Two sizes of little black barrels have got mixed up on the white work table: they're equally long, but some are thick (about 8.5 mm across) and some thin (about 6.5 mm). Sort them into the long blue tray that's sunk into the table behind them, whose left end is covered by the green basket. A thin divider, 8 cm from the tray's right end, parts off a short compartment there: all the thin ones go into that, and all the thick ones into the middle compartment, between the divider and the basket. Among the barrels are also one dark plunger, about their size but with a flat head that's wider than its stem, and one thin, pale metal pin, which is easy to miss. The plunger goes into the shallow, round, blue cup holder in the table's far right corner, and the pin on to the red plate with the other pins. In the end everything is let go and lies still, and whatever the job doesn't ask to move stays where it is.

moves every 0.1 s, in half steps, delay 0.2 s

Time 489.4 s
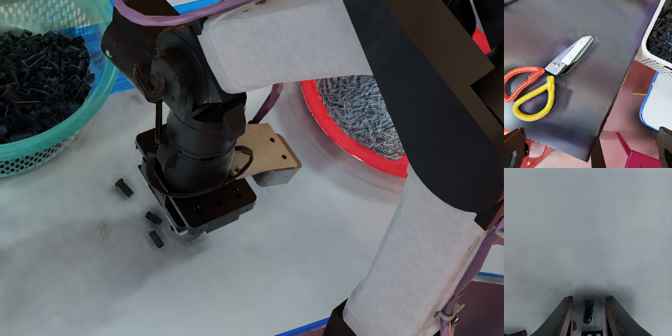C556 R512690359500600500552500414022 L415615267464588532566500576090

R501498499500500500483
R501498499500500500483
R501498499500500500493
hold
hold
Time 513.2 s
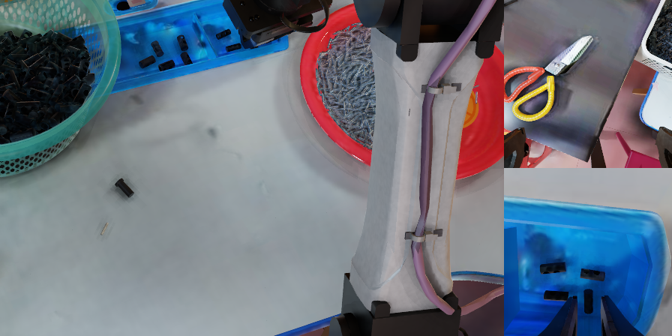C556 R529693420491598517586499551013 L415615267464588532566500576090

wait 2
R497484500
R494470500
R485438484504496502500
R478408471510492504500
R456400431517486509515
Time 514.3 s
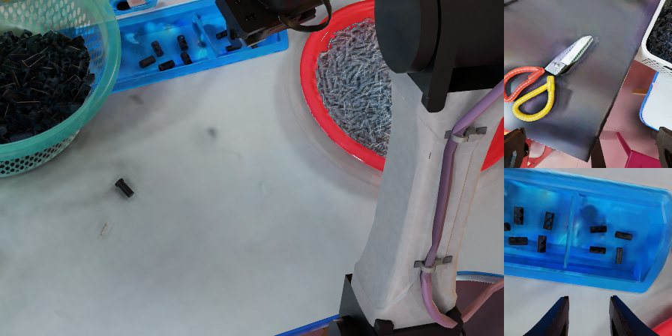C556 R522680405486596522581498559027 L415615267464588532566500576090

R415484399525488523500
R421484415523492525500
R427488421523494525500
R435494432522496523500
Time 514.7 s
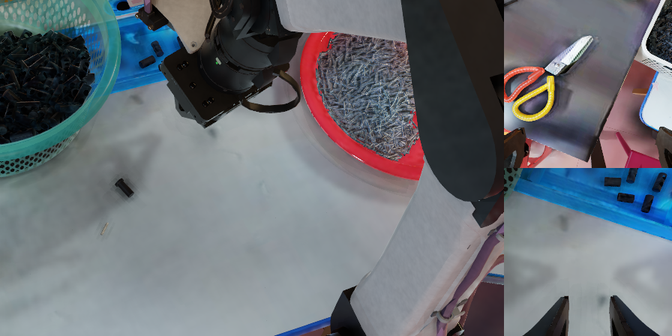C556 R509680383476593527573499569027 L415615267464588532566500576090

R443500438519498520500
R454510458518502519500
R461518471515504519500
R473524490514506514500
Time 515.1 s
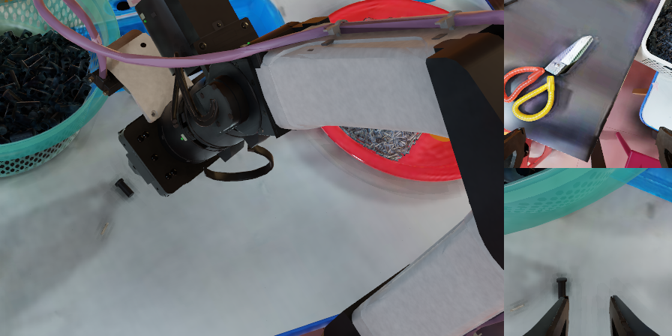C556 R500682369467589530567500574027 L415615267464588532566500576090

R479524504512508513500
R486518514510508510500
R491514517508508509500
R491504514507506507500
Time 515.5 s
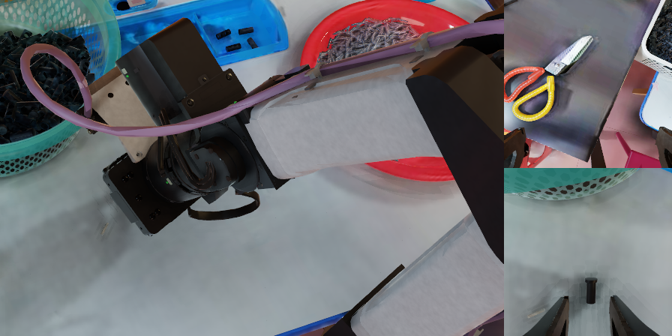C556 R498688366465588533567500574027 L415615267464588532566500576090

R494500511507506507500
R497498506506506506500
R498498504504506504500
R501498504503506503500
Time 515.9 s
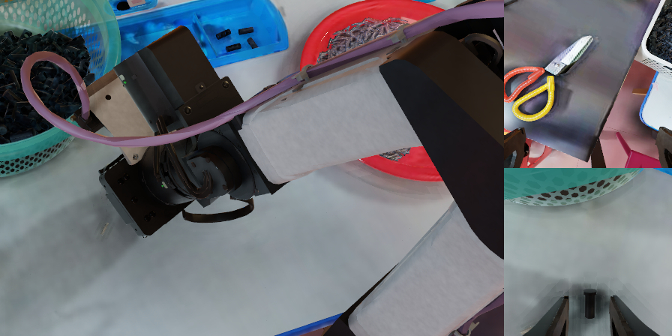C556 R497689367463586535568500573027 L415615267464588532566500576090

R500498503503504503500
R500498503503504503500
R500498503503504503477
R500498503503504503478
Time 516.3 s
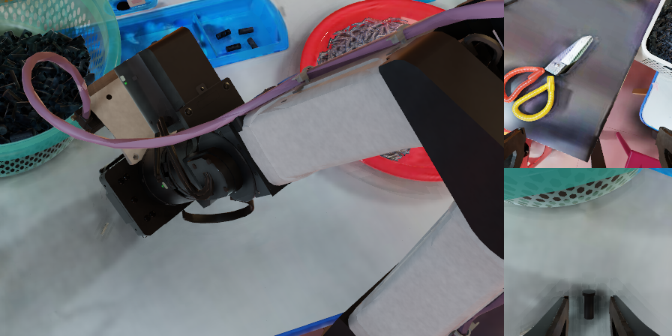C556 R497689367463586535568500573027 L415615267464588532566500576090

R500498503503504503490
hold
hold
hold
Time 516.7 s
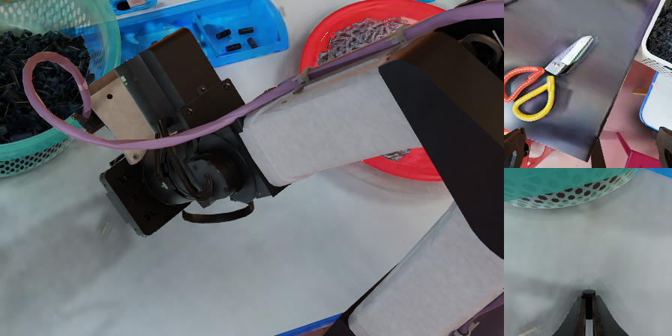C556 R497689368463586536569500573005 L415615267464588532566500576090

R503482503500502500506
R507468504
R529446528500506500500
R545428553501510499500
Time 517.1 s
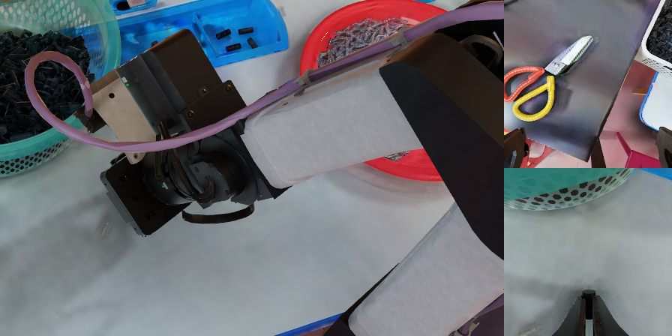C556 R498688367463586536570500572005 L415615267464588532566500576090

R576434585503516494500
R593452594500514492500
R608474596497514489500
R607486597496512487500
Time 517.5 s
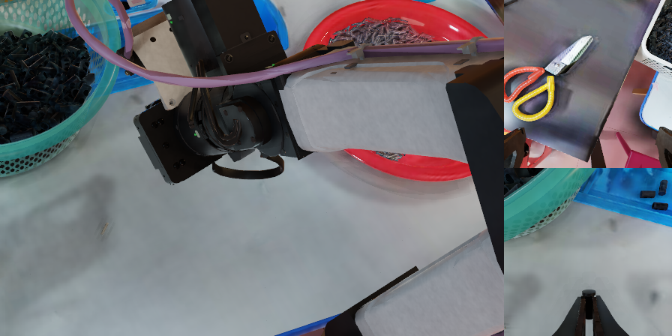C556 R509677381469584545580497560005 L415615267464588532566500576090

R602492598497510489500
R600492604499510490500
R601492608500510492500
R599492613500512492500
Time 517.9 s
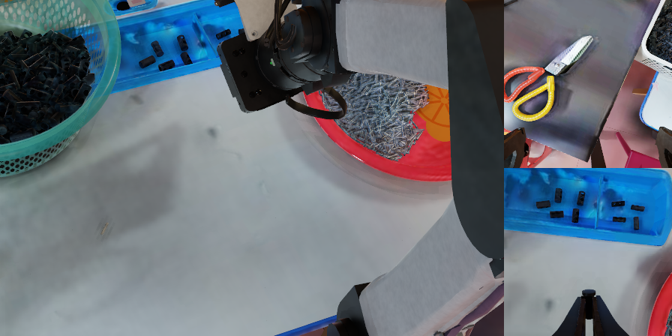C556 R529676399482586548588492547005 L415615267464588532566500576090

R601494614500512492500
R602496613500514492500
R605500610499514490500
R605506604499516490500
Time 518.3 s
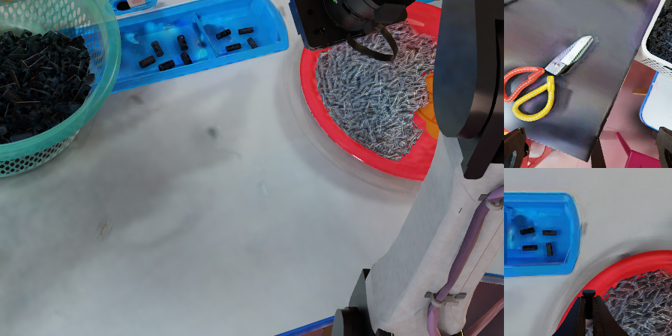C556 R547675418492585551593488536005 L415615267464588532566500576090

R600510596496516490500
R594516587496516490500
R583522575495514491500
R576528565493512493500
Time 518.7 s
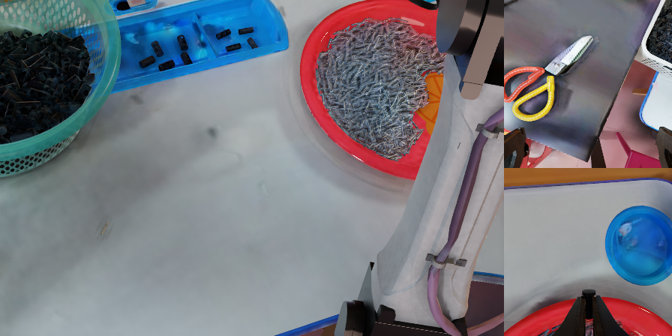C556 R563675436501585553596483524005 L415615267464588532566500576090

R561542549492510494500
R550552538493506496500
R532558519494504497500
R520556512
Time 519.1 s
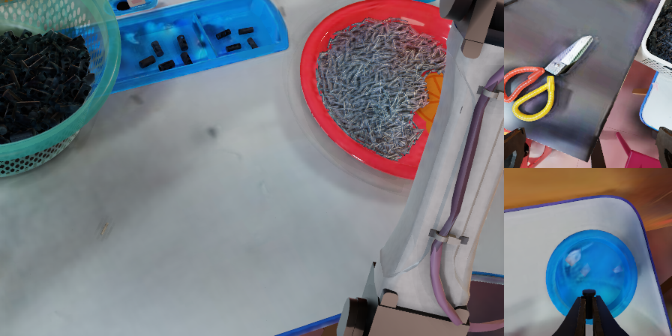C556 R573680447508585552597480517005 L415615267464588532566500576090

R511540512
R504530513501496499500
R503522509
R503518506
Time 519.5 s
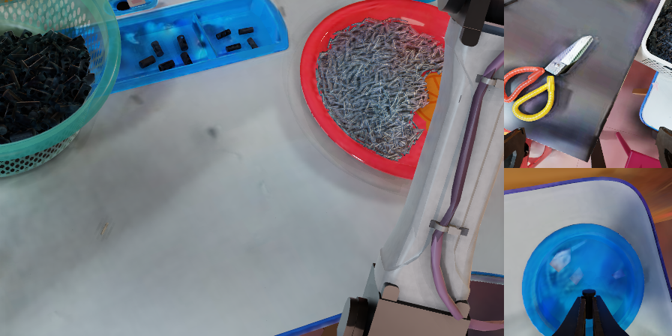C556 R575687447509586551597480517005 L415615267464588532566500576090

R500516503
R501516501
R500518500
R500518500
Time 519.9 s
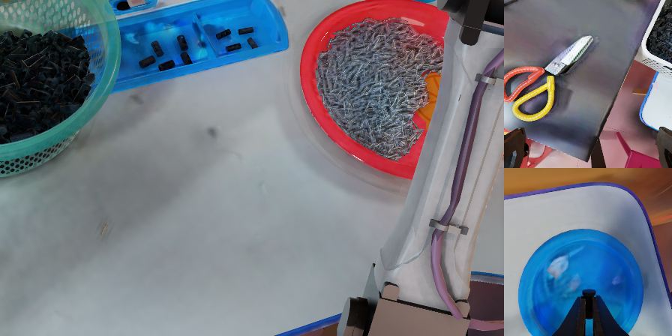C556 R575687448509585552597480516005 L415615267464588532566500576090

R500518500
R501518499
R500518500
R500514500
R501510501
R501508501
R501508501
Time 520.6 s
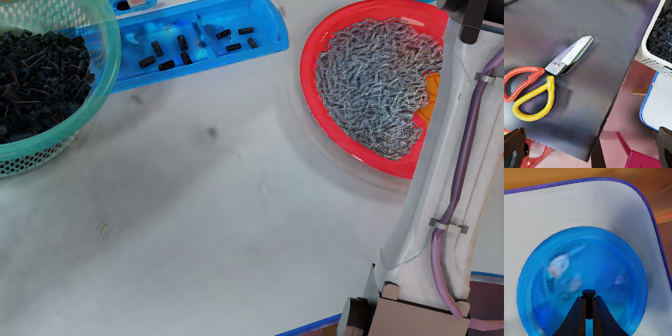C556 R575688448509585551597480517005 L415615267464588532566500576090

R501508501
R501508501
R501506501
hold
R503496503
R503496503
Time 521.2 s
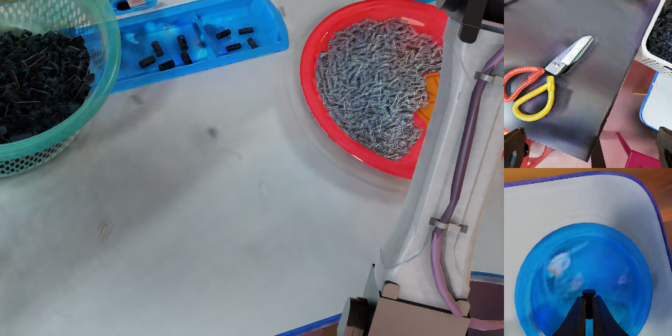C556 R575689448509586550596480518005 L415615267464588532566500576090

R503496503
R503496503
R503496503
R503496503
R503496503
R503496503
R503498503500500500516
R501498501500500500516
R500500500500500500511
R499504499
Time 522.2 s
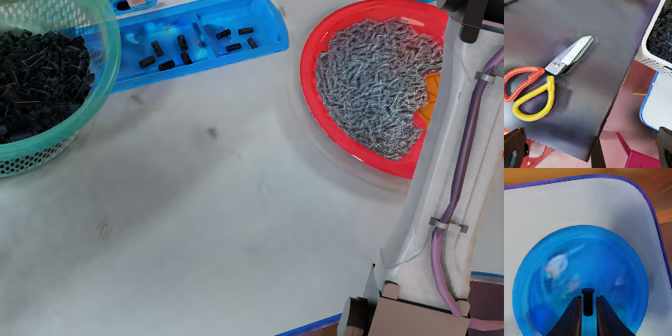C556 R575688448509586551596479518019 L415615267464588532566500576090

R499504499
R499504499
R494488497
R489472497
R471446475499502501500
R451420455497506503500
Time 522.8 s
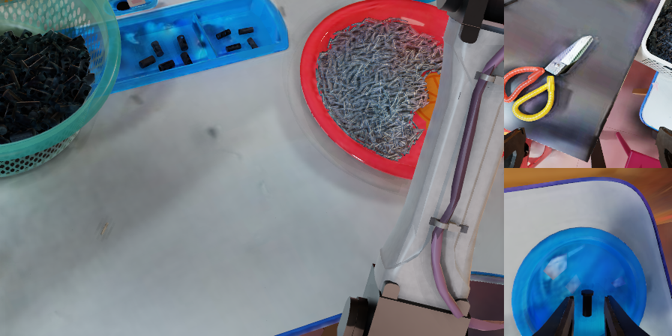C556 R575689448509586551596479518020 L415615267464588532566500576090

R425412419498512504500
R399416394501518507500
R388442377498524510500
R390466373497528511500
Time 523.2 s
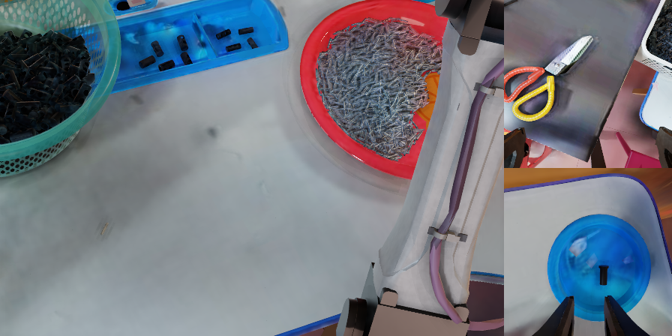C556 R566679439509587549597481517020 L415615267464588532566500576090

R398480373496532510500
R401484370497534508500
R404484371500536508500
R407486371501538510500
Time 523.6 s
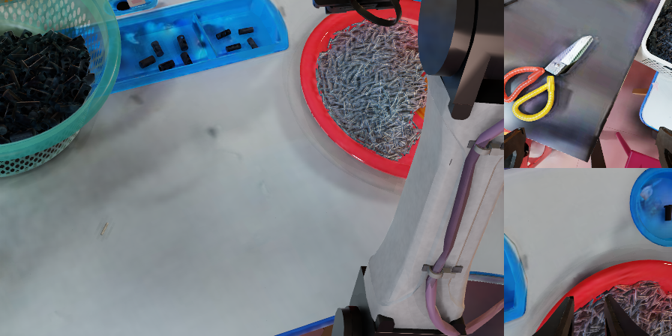C556 R547676419508589545599486509020 L415615267464588532566500576090

R410488371501538510500
R414494369500540508500
R415496368500540508500
R421500365498542507500
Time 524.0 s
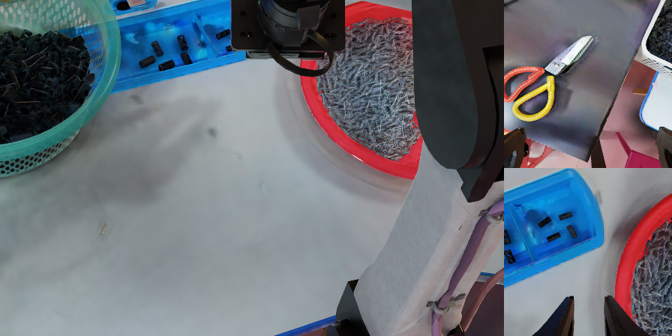C556 R527675400508589544600491500020 L415615267464588532566500576090

R428504367498544507500
R435506371500544506500
R446508380501544504500
R454510389501542501500
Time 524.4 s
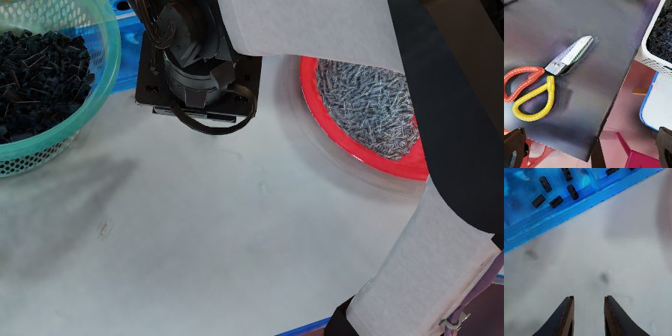C556 R508676380507591541600497491020 L415615267464588532566500576090

R464516407501540501500
R466520421503538500500
R477526441506532500500
R483532453507526499500
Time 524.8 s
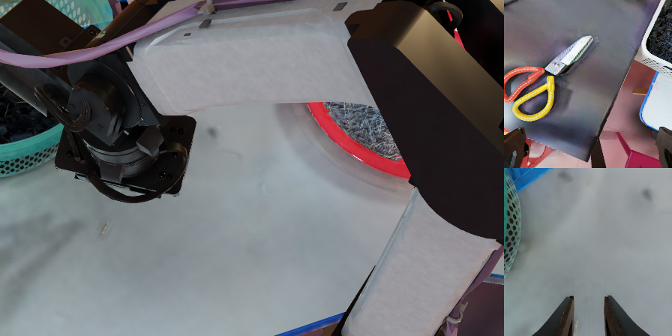C556 R496679364508592538598500479020 L415615267464588532566500576090

R501536472506520497500
R506536486509516497500
R513530499509512497500
R518526499507508496500
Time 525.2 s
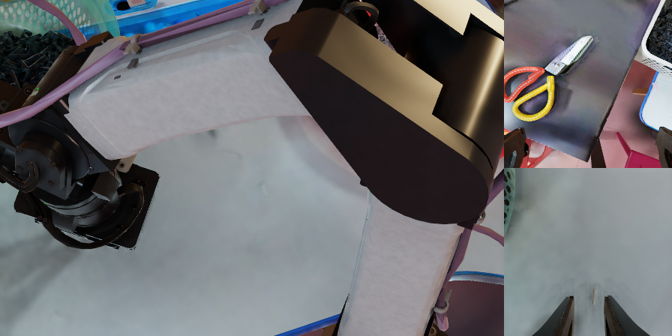C556 R492685358510592537596501471020 L415615267464588532566500576090

R523516501506506494500
R523508501506504494500
R524502499506504492500
R527502496504504490500
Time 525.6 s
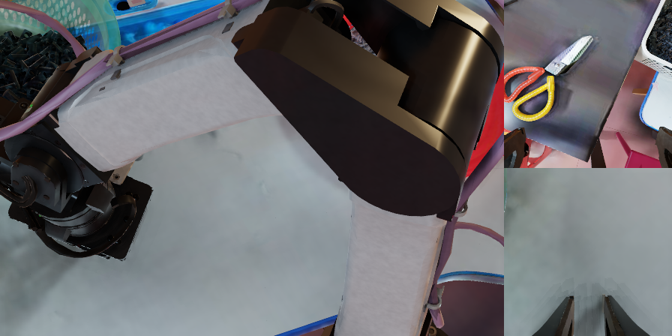C556 R491688358509592538595503469020 L415615267464588532566500576090

R527502496504504490500
R528502498504504490500
R528502498504504490500
R528502498504502490500
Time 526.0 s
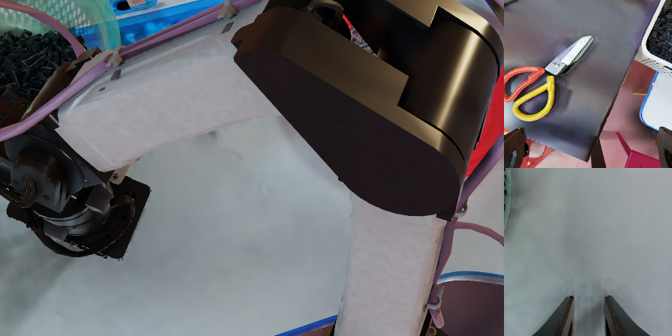C556 R491688358509592538595504468020 L415615267464588532566500576090

R528502498504502490500
R527502496504502490500
R528502495503502489500
R530502496503502489500
R530502496503502489500
R530502496503502489500
R528502495503502489500
R528502495503502489500
R528502495503502489500
R530502496503502489500
R530502496503502489500
R528502495503502489500
R527502496504502490500
R526502495503502492500
R524502496503502492500
R521500496503502492500
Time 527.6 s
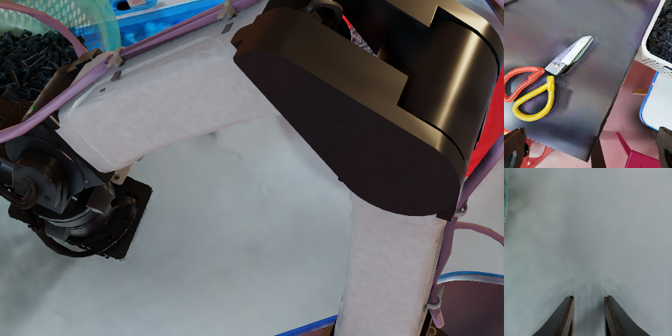C556 R492688358510592538595503468020 L415615267464588532566500576090

R520500498503502492500
R520500498503502492500
R523504495503502492500
R523506492503502492500
R524510491503502492500
R524512488503502492500
R521510491503502494500
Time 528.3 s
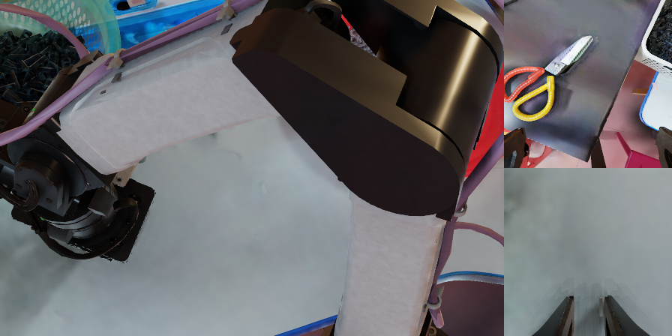C556 R492689358511592538595502468020 L415615267464588532566500576090

R519506493503502494500
R519506493
R519506493500502494500
R519506493502500493500
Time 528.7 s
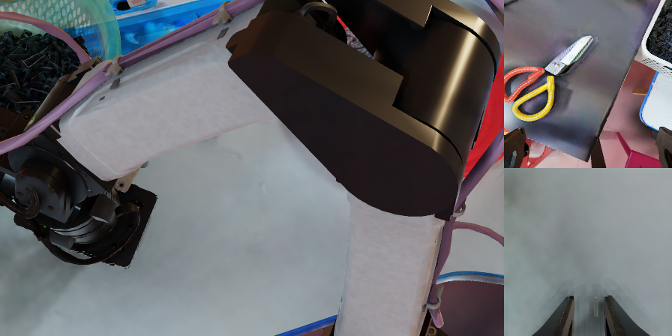C556 R493689357511591539595502467020 L415615267464588532566500576090

R519506493
R519506493
R519506493
R519506493
R519506493
R519506493
R519506493
R519506493
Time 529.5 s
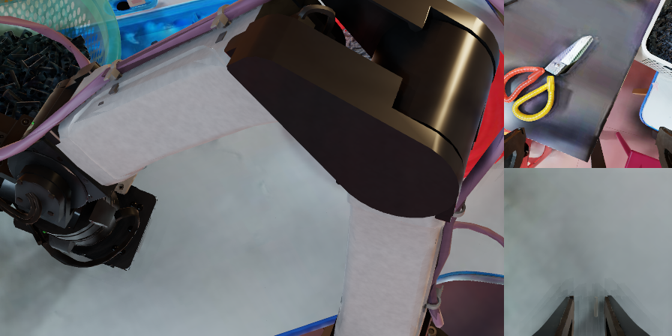C556 R493689357511591541595502468020 L415615267464588532566500576090

R519506493499502496479
R519506493499502496479
R513506493497502497493
R513506493
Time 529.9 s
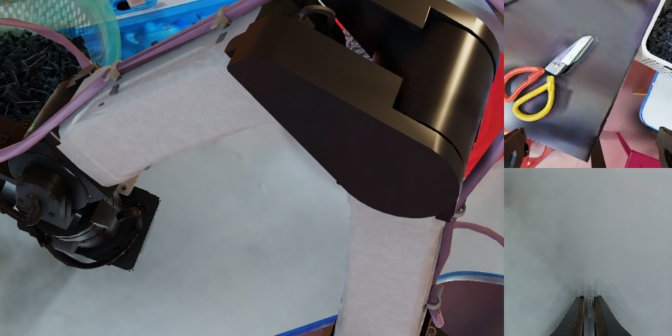C556 R494689357512590541595502468001 L415615267464588532566500576090

R513506493
R513506493
R514490495
R516474496496504498500
R535446511493504498500
R549418525493502501500
R581416556491502503500
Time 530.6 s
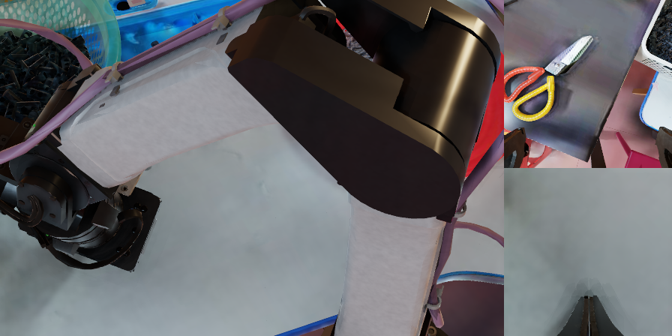C556 R495688357514590540595500467001 L415615267464588532566500576090

R606430570490496501500
R626458576487492498500
R628478574483486497500
R619486575483480500500
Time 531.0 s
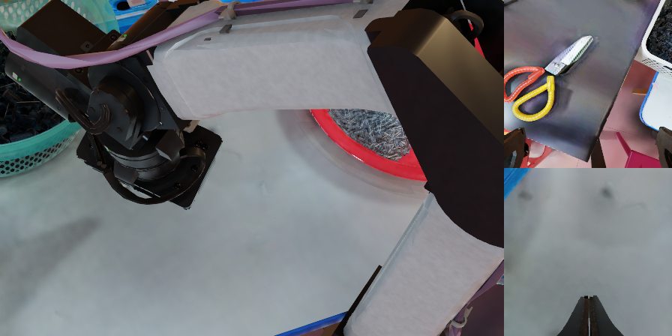C556 R511677370514591538591503459001 L415615267464588532566500576090

R610488580484476504500
R600488584490474507500
R590486591494474508500
R577486595497474508500
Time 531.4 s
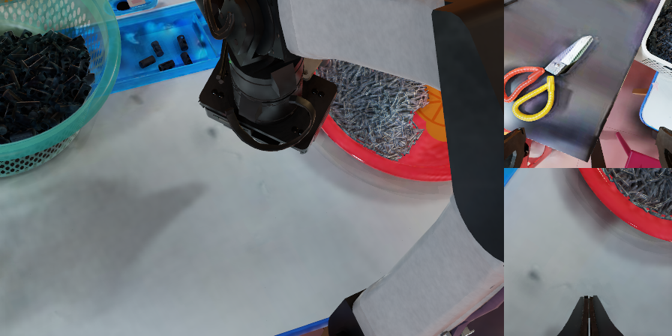C556 R536677381517595527590496456001 L415615267464588532566500576090

R573486594498476510500
R565488585500478508500
R561492578500480508500
R549498569503482509500
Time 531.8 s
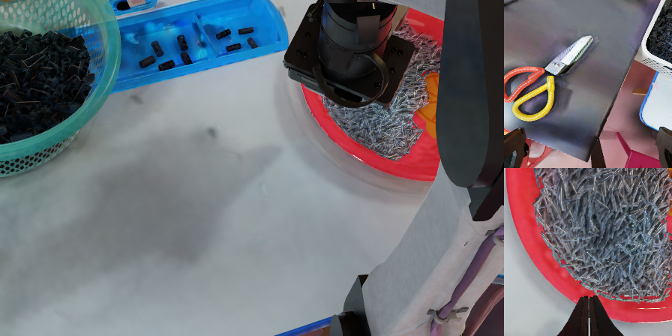C556 R551677394514596523591496459001 L415615267464588532566500576090

R544504560504484507500
R527510546506486506500
R516516540507488504500
R501512533508490506500
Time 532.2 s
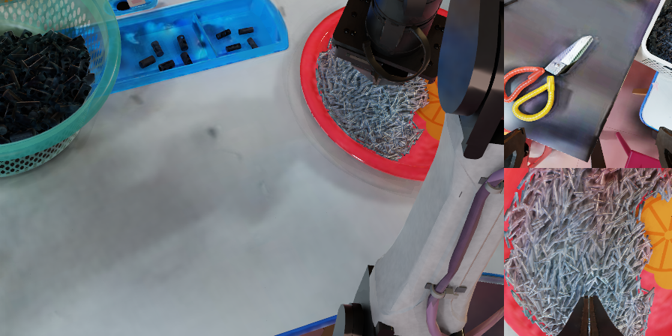C556 R560681400511597520593497463001 L415615267464588532566500576090

R495508530510490504500
R494498525510492504500
R495494521508494503500
R495496515506496503500
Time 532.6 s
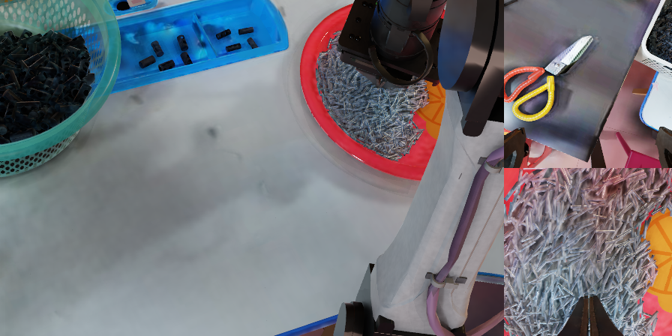C556 R561683403511597521594497466001 L415615267464588532566500576090

R495496513504496504500
R495496513504496504500
R495494513504496504500
R495492513506496503500
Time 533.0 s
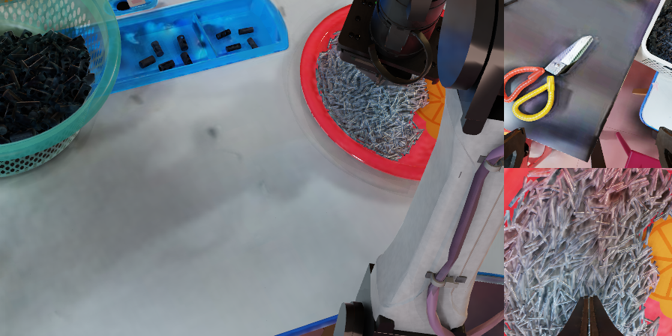C556 R561684403511597522594497466001 L415615267464588532566500576090

R495492513506496503500
R495492513504496504500
R495492513504496504500
R495492513504496504500
R495492513504496504500
R495492513506496503500
R497492511506496503500
R497492511506498503500
R498492510
R500492508
